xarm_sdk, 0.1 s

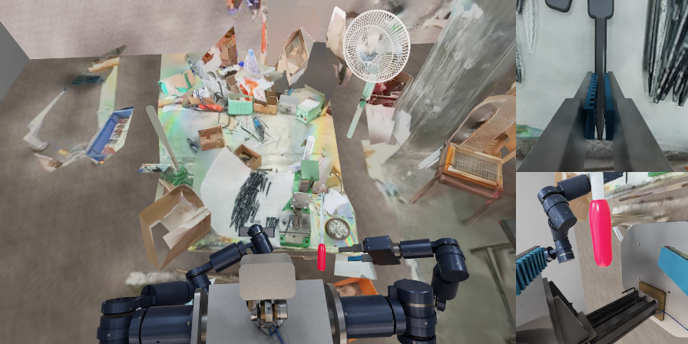R 213 -301 332, 13 84 -53, -9 -52 -85, 91. L 434 14 18, 34 -3 -94, -9 -100 0, 6. Camera -84 15 1323, 56 -1 -83, -5 -100 -2
right.set_servo_cartesian([212.6, -300.9, 332.3, -122.0, 0.4, -9.0])
right.set_gripper_position(839)
left.set_servo_cartesian([434.4, 13.8, 17.7, 179.9, -20.0, -5.1])
left.set_gripper_position(53)

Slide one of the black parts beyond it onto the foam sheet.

right.set_servo_cartesian([212.7, -301.0, 332.5, -122.0, 0.4, -9.0])
right.set_gripper_position(847)
left.set_servo_cartesian([434.3, 13.9, 15.5, 179.7, -20.2, -5.1])
left.set_gripper_position(36)
